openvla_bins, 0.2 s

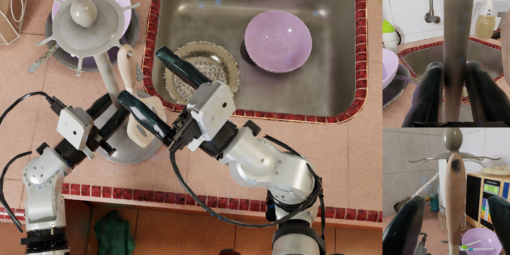R -55 -61 631, -77 -64 0, 61 -74 27, 58. L -120 -43 860, 67 -71 24, 75 63 -20, 19. Camera 933, 0 -30 -95

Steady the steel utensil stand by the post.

134 130 130 127 127 123 231 128 128 128 128 128 128 0
